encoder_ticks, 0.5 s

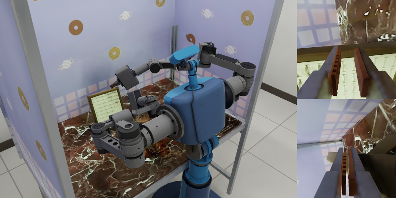R joints 20 103 -42 -83 -31 -95, 576 104 232, 47 74 -49, -27 -41 -87, 2. L joints -5 86 -102 -24 92 4, 449 74 153, 81 -10 -58, -57 12 -81, 13. Camera -654 850 1108, 63 -53 -56, -64 -76 0
2274,3215,1567,1102,1696,966,2,1988,3028,891,1778,3092,2091,13

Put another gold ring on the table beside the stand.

2274,3215,1567,1102,1697,965,2,2034,2945,892,1897,3047,2095,12
